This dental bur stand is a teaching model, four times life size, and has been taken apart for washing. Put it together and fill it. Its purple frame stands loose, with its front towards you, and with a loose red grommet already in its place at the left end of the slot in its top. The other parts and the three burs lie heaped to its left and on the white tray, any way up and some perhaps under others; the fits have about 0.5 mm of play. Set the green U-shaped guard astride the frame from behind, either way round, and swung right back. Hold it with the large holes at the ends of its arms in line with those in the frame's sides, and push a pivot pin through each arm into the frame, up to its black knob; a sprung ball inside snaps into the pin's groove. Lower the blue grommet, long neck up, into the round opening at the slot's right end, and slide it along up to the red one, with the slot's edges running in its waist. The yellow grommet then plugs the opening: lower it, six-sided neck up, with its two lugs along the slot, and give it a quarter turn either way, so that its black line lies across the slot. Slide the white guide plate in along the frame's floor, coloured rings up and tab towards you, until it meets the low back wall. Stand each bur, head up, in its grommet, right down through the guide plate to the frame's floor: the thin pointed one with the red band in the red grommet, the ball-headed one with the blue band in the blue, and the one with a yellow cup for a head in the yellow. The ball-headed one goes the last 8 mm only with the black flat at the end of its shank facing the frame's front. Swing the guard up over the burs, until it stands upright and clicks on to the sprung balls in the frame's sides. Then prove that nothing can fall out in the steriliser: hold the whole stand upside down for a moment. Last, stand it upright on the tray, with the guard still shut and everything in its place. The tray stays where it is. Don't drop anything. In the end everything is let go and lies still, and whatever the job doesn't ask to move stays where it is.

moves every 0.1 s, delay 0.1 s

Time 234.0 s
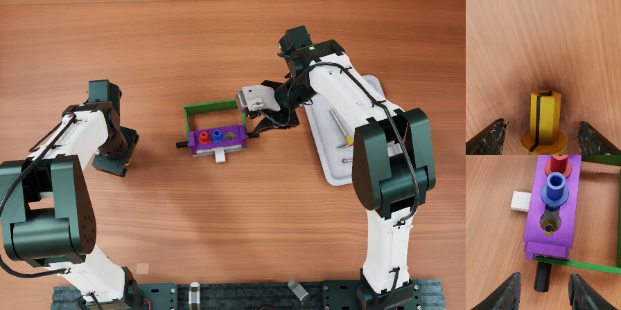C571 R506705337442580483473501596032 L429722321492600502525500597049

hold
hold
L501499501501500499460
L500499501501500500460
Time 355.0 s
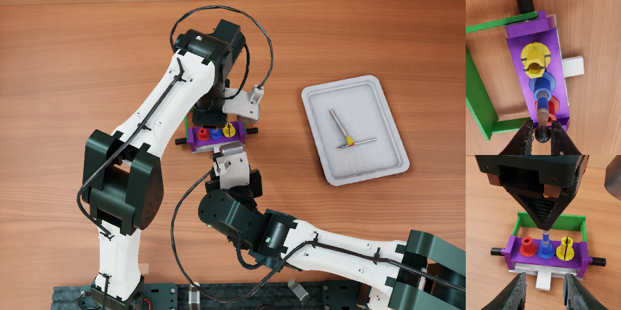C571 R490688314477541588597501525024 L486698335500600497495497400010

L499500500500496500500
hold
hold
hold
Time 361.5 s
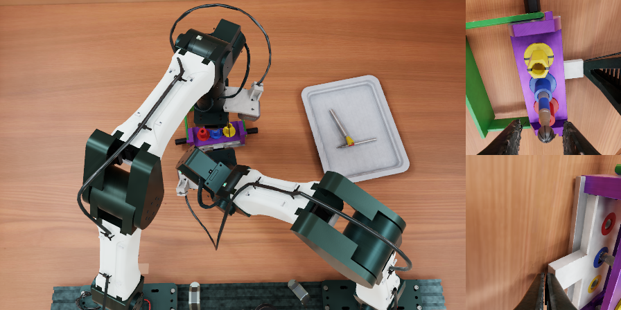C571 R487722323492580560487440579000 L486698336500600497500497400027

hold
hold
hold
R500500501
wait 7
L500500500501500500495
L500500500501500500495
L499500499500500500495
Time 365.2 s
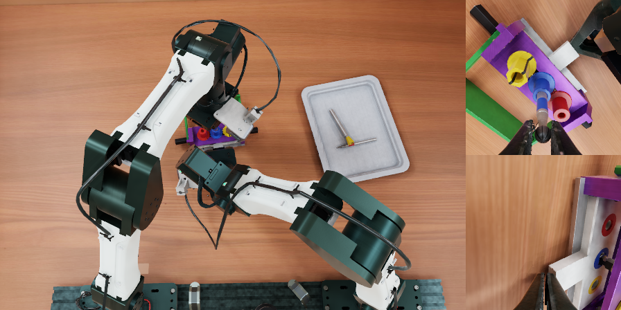C571 R487722323492580560487440579000 L485698335500600497441498419010

L501500499500509500500
L501500499500505500500
L501500499500503500500
L501501499
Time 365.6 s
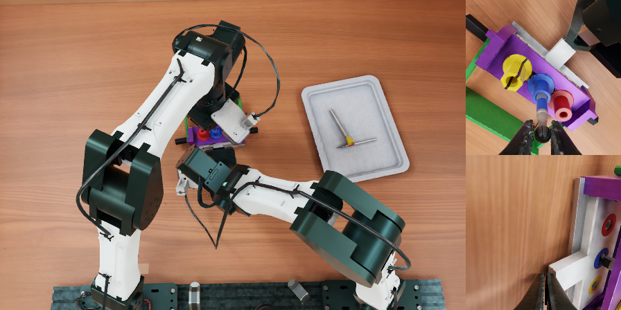C571 R487722323492580560487440579000 L485699335500600497434497425010

L501502499
L501502499
L501502499
hold
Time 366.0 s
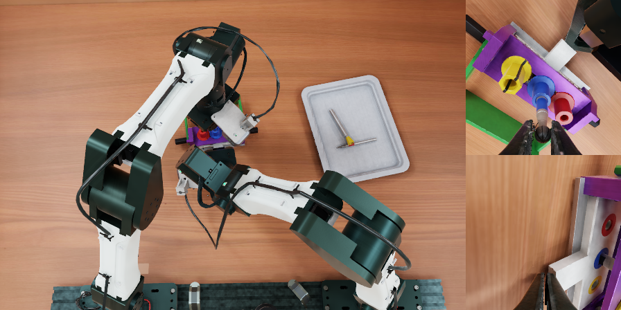C571 R487722323492580560487440579000 L485700335500600497433498426010

L501502499
L501501499
L501501499
hold
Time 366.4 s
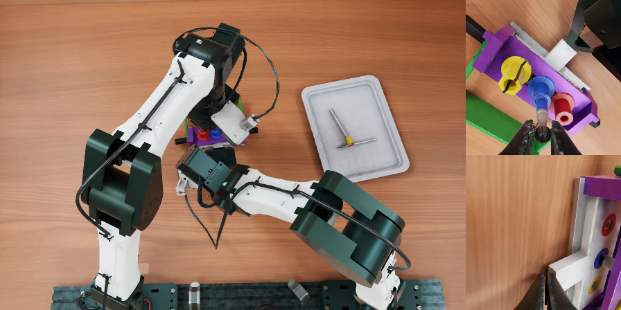C571 R487722323492580560487440579000 L485700335500600497433498426010

hold
hold
hold
hold
hold
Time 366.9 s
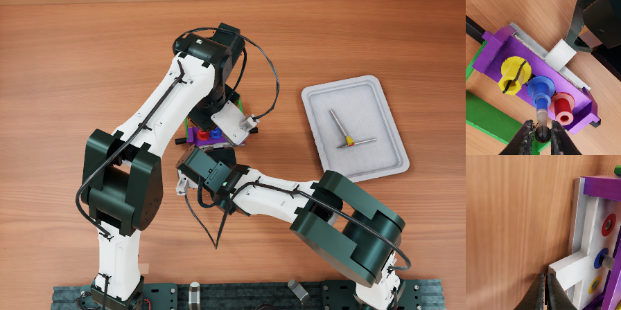C571 R487722323492580560487440579000 L485700335500600497433498426010

hold
L500501500500501500517
L500501500500500500517
L501500501500500500510
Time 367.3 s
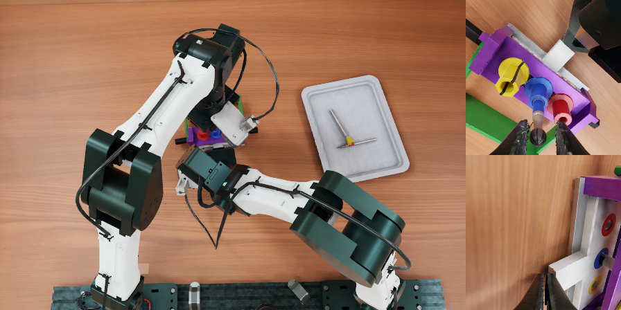C571 R487722323492580560487440579000 L485700334500600496432497427022

L502498502
L501498503
L501498503
L501498503
L501498502
L501498503
L501499502
L501499502
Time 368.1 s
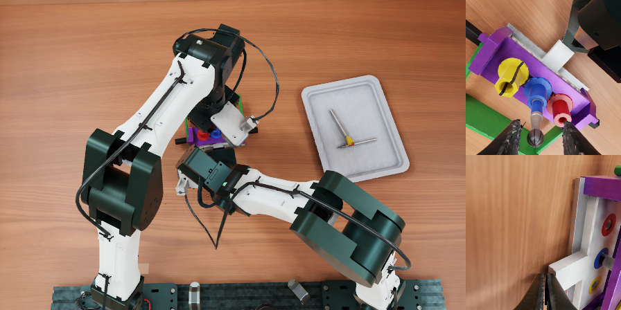C571 R487722323492580560487440579000 L485700334500600497432497427027

hold
hold
hold
hold
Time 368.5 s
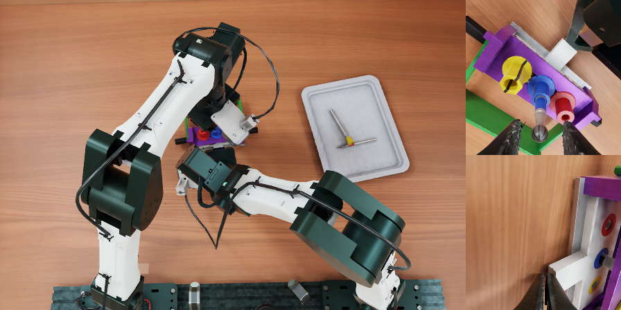C571 R487722323492580560487440579000 L485700335500600497432498427027

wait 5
R501500495
R501500490
R502495486
R505491483
R504481477
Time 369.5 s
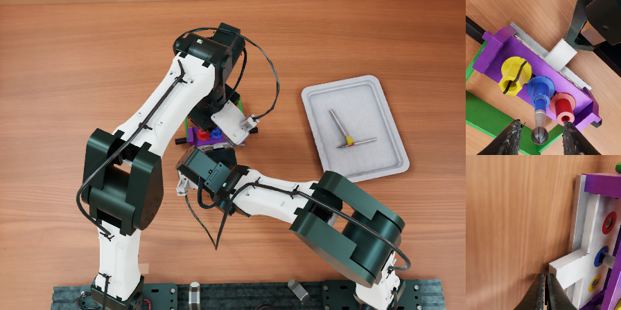C571 R488722322493580560487439578000 L485700335500600497432498427027

R503471474
R510474488497505505530
R518481502495509507530
R525490510493512508518
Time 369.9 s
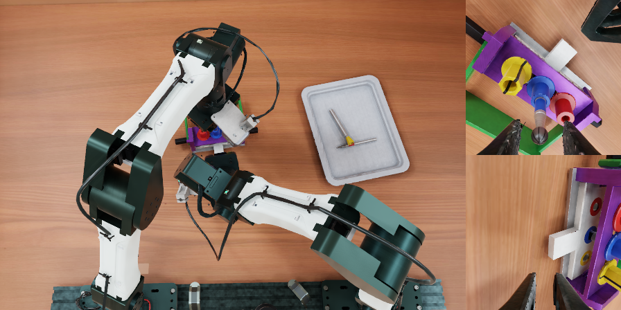C571 R490714318495580560488440579029 L485700335500600497432498427027

R519495508494509508500
R508495501496505507500
R500497493496501505500
R499499492496500504500
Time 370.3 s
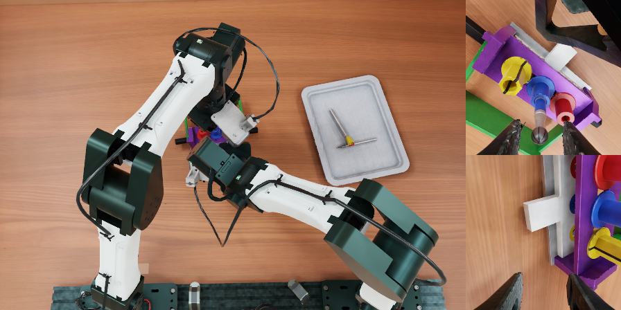C571 R495713322497581558497442581029 L485700335500600497432498427027

R499499492497500504500
R499498492497500504500
R500499493497500503500
R501501495
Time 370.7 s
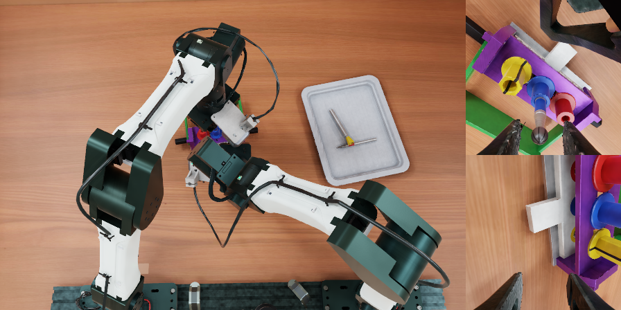C571 R495713321495582557498443582029 L485700335500600497432498427027

R501501497
R501501498
hold
hold
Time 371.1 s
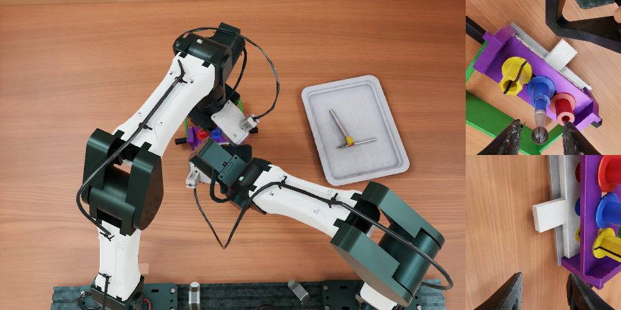C571 R495713320494583556499444583029 L485700335500600497432498427027

hold
R505500491
R509500483
R514499479
R516498479
R526497485 L500496499
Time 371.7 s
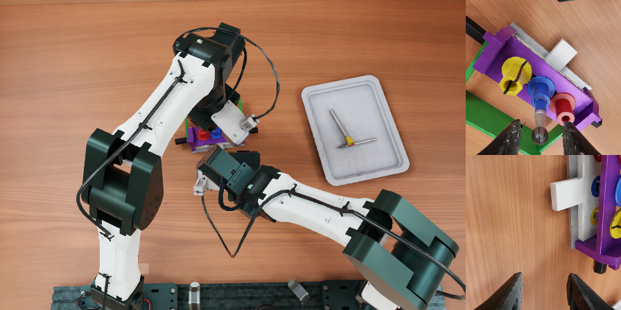C571 R500713315494584555500445584029 L485700335500600497432498427027

R535497491 L500491499
R541496497 L500486500
R546496500 L500483501
R537495507499503501500 L500476501
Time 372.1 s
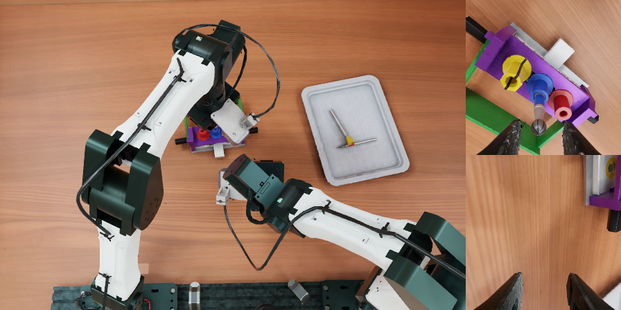C571 R513712311495583555503445583029 L485697335500600497432497427027

R527494514496507504500 L500469501
R524494521492513508500 L495475501504492495500
R526492526490518512500 L489487499506483490500
R527487535491524518500 L484491490506471484500
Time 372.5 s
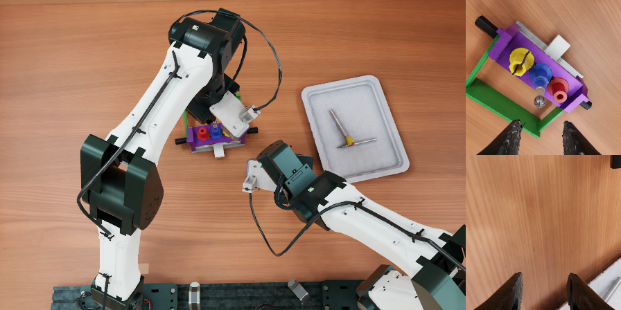C571 R527711314499587550515451586029 L485691335501600498434499425027

R530487539491528521500 L482485484507463479500
R536494536490529523500 L487481481507458476500
R538500532490529524500 L492483478506456474500
R540503528491529525500 L496487478504455473500
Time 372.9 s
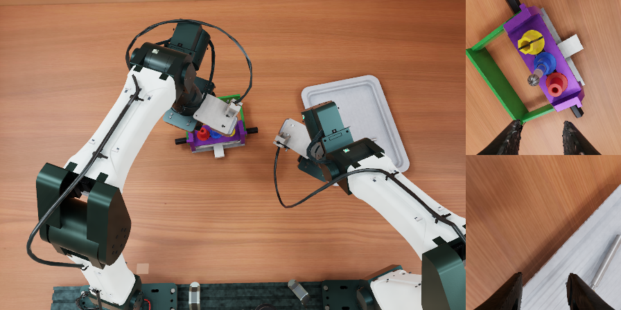C571 R542708325498591542551465578029 L479689334518597513465519408027

R540504527492529525500 L498490477503455472500
R537505524494526524500 L501490477502455472500
R534506522496523522500 L503491477502455471500
R524505517498517518500 L505492479502454471500
